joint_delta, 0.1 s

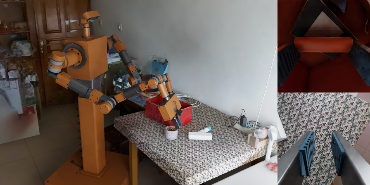R joints 156 -90 -83 -55 -3 96 4, 720 -295 175, 43 4 -90, -13 -99 -10, 21. L joints -129 -109 128 -63 3 98 115, 612 125 48, 23 11 -97, -43 90 0, 65. Camera 995 -1672 873, -33 88 -34, 94 35 0

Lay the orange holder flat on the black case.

R511502502514499503499501 L502500502503502496499496
